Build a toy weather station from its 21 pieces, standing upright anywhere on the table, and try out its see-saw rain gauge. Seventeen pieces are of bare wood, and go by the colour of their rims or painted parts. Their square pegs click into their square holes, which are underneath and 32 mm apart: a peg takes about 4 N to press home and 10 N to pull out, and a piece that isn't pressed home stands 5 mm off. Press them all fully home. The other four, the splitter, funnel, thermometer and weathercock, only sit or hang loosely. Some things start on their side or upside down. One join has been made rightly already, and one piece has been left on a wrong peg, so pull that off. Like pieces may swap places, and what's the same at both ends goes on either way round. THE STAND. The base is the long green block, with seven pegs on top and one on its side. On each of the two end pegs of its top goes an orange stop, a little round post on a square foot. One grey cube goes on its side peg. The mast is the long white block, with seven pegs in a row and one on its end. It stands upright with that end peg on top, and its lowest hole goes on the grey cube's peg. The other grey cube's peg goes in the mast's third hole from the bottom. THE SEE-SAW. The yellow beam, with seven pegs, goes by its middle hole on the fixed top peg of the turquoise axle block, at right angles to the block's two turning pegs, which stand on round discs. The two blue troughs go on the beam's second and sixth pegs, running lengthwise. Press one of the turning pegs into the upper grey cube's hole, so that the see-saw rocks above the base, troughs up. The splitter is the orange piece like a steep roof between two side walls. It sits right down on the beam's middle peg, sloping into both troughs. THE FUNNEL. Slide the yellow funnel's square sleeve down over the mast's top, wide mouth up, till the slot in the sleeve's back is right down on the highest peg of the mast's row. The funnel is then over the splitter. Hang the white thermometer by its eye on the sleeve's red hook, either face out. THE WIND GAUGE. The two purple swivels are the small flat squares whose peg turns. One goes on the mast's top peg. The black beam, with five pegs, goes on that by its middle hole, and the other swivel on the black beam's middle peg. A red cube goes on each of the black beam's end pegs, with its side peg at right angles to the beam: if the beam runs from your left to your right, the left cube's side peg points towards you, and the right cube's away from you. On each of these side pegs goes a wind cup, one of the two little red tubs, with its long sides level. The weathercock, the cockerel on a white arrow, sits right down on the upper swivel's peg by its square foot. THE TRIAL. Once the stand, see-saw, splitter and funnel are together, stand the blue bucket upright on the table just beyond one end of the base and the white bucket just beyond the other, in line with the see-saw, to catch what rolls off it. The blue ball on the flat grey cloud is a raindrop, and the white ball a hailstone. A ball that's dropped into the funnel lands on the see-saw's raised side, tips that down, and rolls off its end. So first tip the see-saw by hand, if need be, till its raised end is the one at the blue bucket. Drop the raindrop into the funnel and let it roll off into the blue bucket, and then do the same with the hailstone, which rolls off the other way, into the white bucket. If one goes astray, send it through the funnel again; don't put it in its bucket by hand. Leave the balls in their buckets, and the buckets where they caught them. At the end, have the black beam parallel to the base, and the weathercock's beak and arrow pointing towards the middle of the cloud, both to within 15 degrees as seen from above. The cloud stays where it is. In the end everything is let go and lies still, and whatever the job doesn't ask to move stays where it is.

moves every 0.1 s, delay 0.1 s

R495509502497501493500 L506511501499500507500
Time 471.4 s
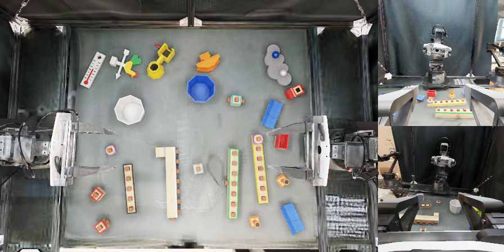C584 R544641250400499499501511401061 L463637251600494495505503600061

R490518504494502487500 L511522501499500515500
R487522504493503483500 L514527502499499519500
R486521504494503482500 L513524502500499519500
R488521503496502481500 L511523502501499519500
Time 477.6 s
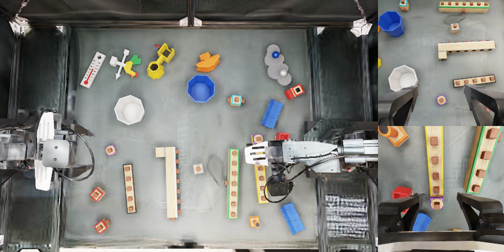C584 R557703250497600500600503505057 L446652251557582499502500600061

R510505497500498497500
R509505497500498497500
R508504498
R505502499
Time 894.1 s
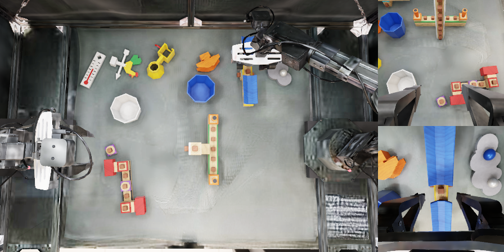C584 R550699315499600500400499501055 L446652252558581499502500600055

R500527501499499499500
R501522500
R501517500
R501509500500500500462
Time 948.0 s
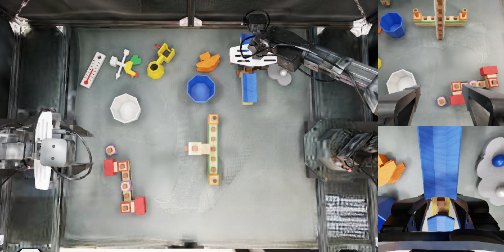C584 R549705317496600503400496499031 L446652252558581499502500600055

R506513495498501498490
R506511495498501497490
R506510495498501497490
R505510495498501498490
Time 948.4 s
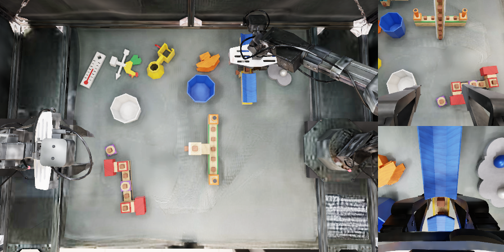C584 R549706317496600503400496499031 L446652252558581499502500600055

R505509496498501498490
R505509495498501498490
R504507496
R503505497
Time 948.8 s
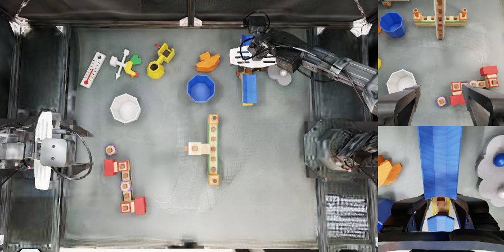C584 R550707316497600502400497500031 L446652252558581499502500600055

R502502499
hold
hold
hold
R500501500500500500525
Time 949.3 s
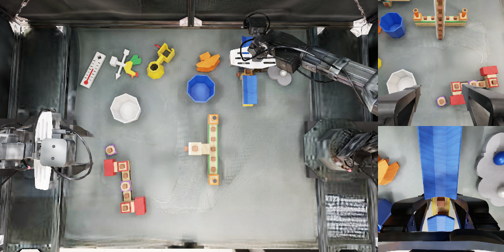C584 R550708316498600502400498500031 L446652252558581499502500600055

R500501500500500500525
R500501500500500500518
hold
hold
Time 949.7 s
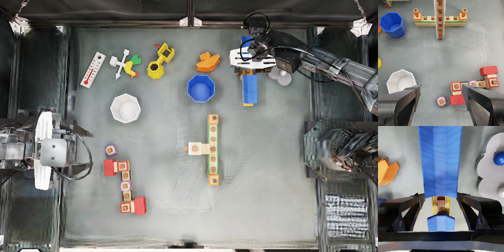C584 R550708316498600502400498500055 L446652252558581499502500600055

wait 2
R497490503501500501500
R494480505503500502500
R494471505503500502500
R494464506503500503500
R496466503501500502500
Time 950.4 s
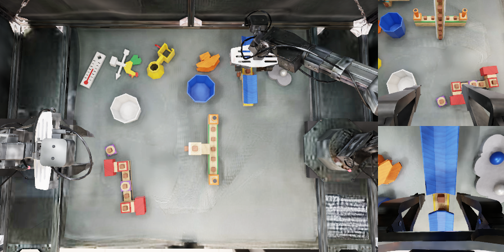C584 R550704316498600502400498501055 L446652252558581499502500600055

R498470501
R498477500500500500500
R498481500499500500500
R498493500
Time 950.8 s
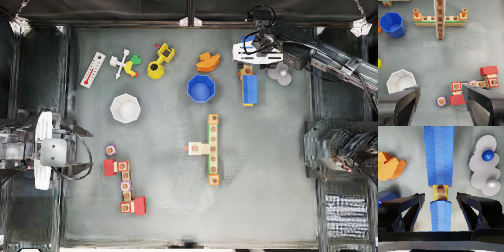C584 R551697315499600501400499501055 L446652252558581499502500600055

R498503501500500500500
R498503501
R499502501
hold
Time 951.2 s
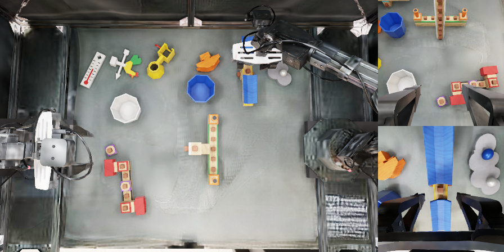C584 R550697315499600500400499502055 L446652252558581499502500600055

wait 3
R499508501
R499516502
R500523501
R501527501
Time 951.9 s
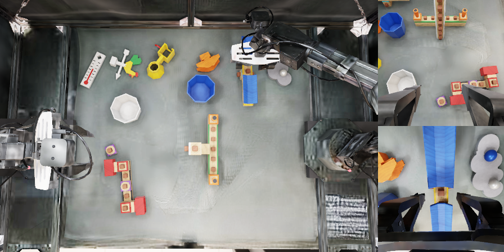C584 R550701316499600500400499502055 L446652252558581499502500600055

R501522501
R501517501
R501509500500499500462
R501504500500499500462
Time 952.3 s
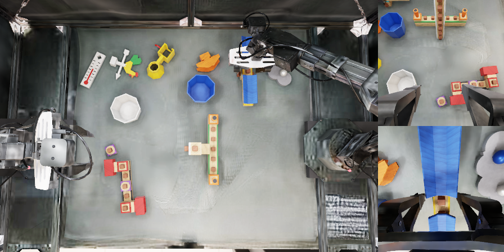C584 R550708316499600500400499502049 L446652252558581499502500600055

R501501499500499500476
R501501499500499500487
R502501500500499500487
R501500500500500500487
hold
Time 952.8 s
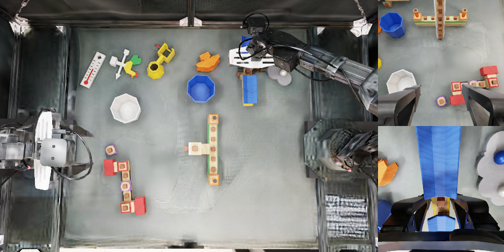C584 R550708316499600500400499501031 L446652252558581499502500600055

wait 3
R497490502501500502490
R495479505502500503490
R495470504502499503490
R495464505503499503490
R497479502502499501490
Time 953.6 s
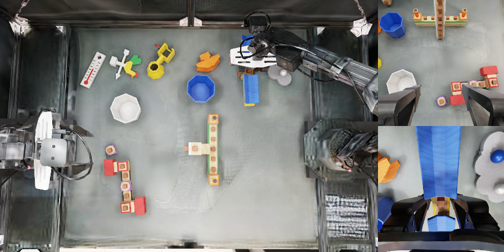C584 R550704315499600500400499501031 L446652252558581499502500600055

R500495499500499500490
R499504500
R499508501
R498506501
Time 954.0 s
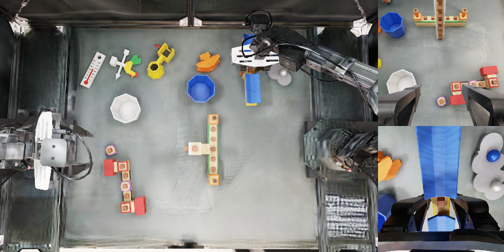C584 R551703315499600500400499500031 L446652252558581499502500600055

R499503501
R498500501
R498499501
R498498500
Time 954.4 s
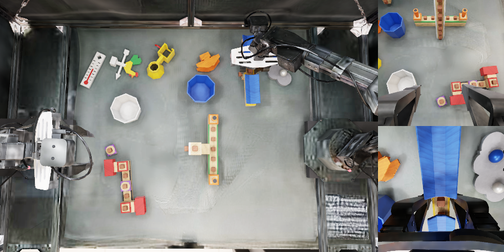C584 R551705315499600500400499500031 L446652252558581499502500600055

R498498501
R498498501
R498498501
R499498501
R499498501
hold
R499498501
R498498501
R498501502
R497504502502501500490
R498507502
R498509501502502499490
R499510499
R500510498
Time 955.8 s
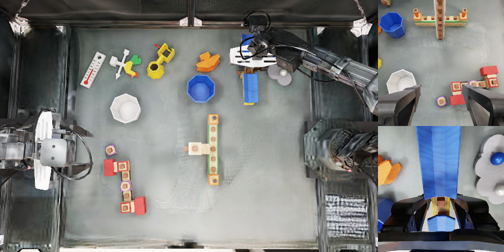C584 R550706316499600502400499501031 L446652252558581499502500600055

R501509496
R502507496
R502506495
R503505495
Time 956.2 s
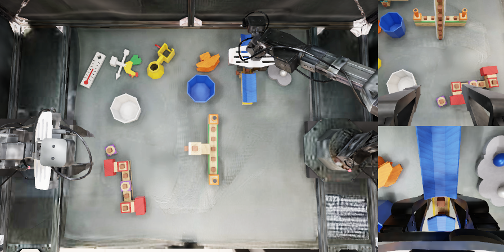C584 R549707317499600503400498501031 L446652252558581499502500600055

R503505495
R503505496
R502504497
R502503498
R501501499
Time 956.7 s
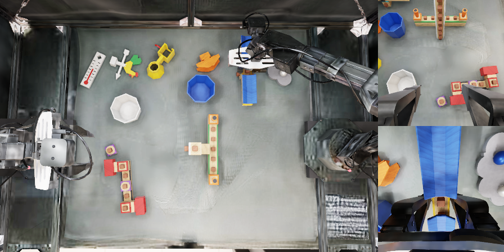C584 R550708316499600503400499502031 L446652252558581499502500600055

hold
hold
hold
R500500500500500500525
R500500500500500500525
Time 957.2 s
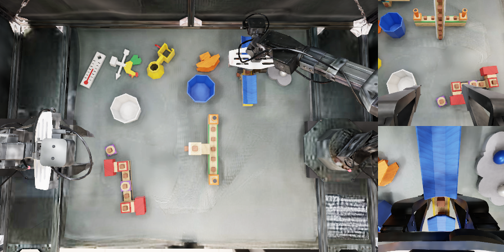C584 R550708316500600503400500502034 L446652252558581499502500600055

R500500499500500500518
hold
hold
hold
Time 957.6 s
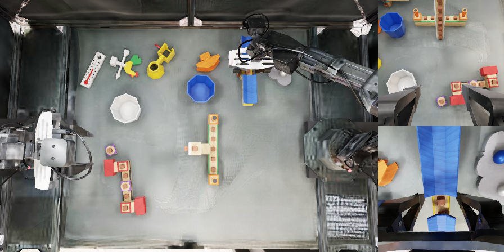C584 R550708316500600502400500502055 L446652252558581499502500600055

hold
R497490503501500502500
R494480506502500503500
R494471506502500503500
R494465505502500503500
R497468503
R498471503500500502500
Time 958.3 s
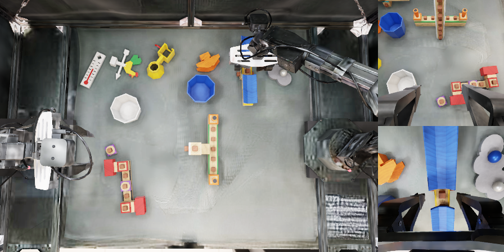C584 R549701316499600503400499502055 L446652252558581499502500600055

R498478503499500501500
R499482503
R500494503499500501500
R501504503
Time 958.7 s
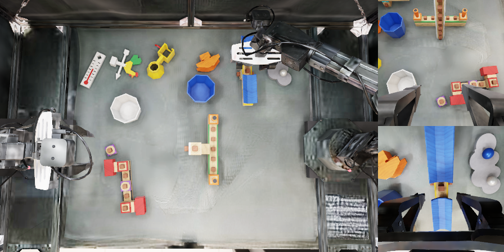C584 R550696315500600501400500502055 L446652252558581499502500600055

R500504503
R501503504
R502502503
R502502503
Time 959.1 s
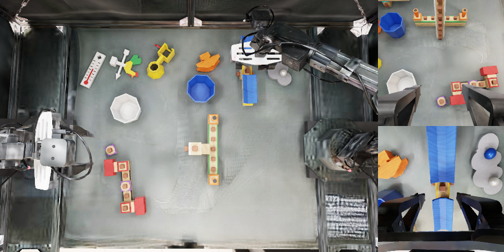C584 R549697315498600501400498502055 L446652252558581499502500600055

R502502503
R502502503
R502501502
hold
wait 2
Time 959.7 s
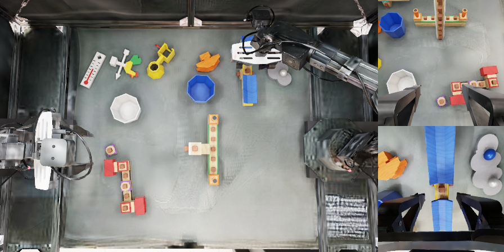C584 R550697315498600500400498502055 L446652252558581499502500600055

R500508501500500499500
R501516502
R501524502499499499500
R501527503
R501522501
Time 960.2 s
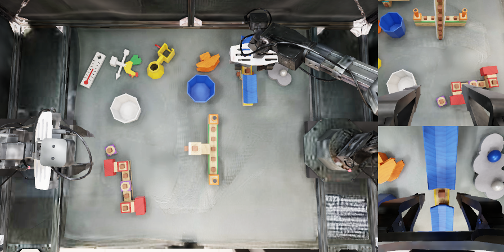C584 R550703316499600500400499501055 L446652252558581499502500600055

R501517500
R500509500500499500462
R500504500500499500462
R500501500500500500476
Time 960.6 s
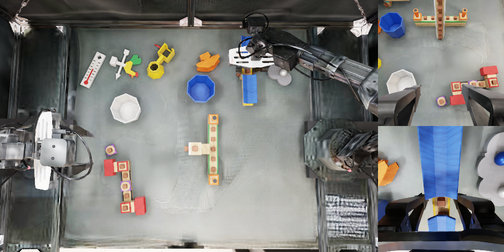C584 R550708316499600500400499501037 L446652252558581499502500600055

R501500500500500500487
R501500500500500500487
R500500499500500500487
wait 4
R497489502502500501490
R494477506503500502490
R495470504503500502490
R495465504503500503490
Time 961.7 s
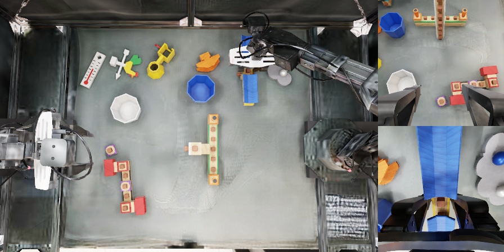C584 R550707316499600500400499500031 L446652252558581499502500600055

R498481500501499501490
R500498497499499500490
R499506498
R499510499
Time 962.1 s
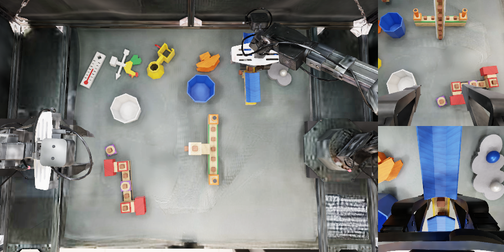C584 R550702316499600500400499500031 L446652252558581499502500600055

R499507500
R499503500
hold
hold
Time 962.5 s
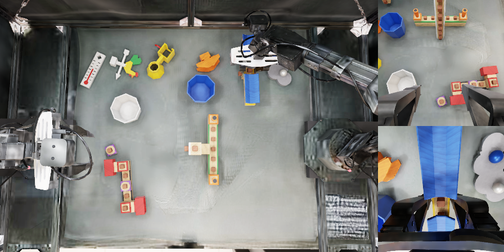C584 R550704315499600500400499500031 L446652252558581499502500600055

hold
R499503500501500499490
R498506500
R498508500502500500490
R497508499
R497508498
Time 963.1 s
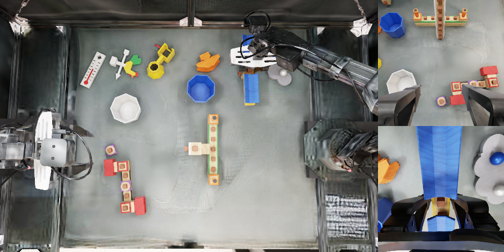C584 R550706316499600501400499500031 L446652252558581499502500600055

R498508498
R498505498
R498502498
R498501498
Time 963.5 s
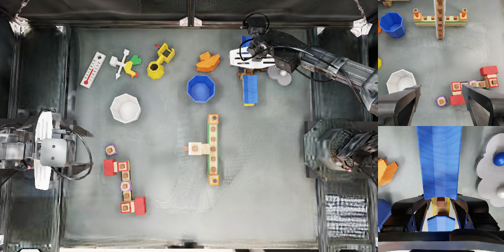C584 R550708316499600501400499500031 L446652252558581499502500600055

R498501499
R498501499
R499501498
R499501499
R499501498
R498501498
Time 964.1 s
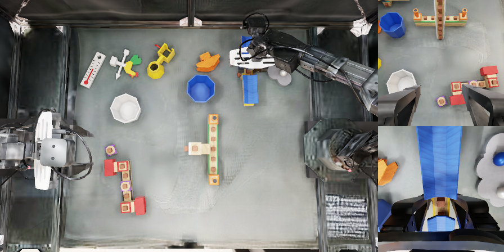C584 R550708316499600501400499500031 L446652252558581499502500600055

R498501498
R499501499
R499501499
R499501499
R499501499501501500525
R499501499501501500525
R499500498500500500518
hold
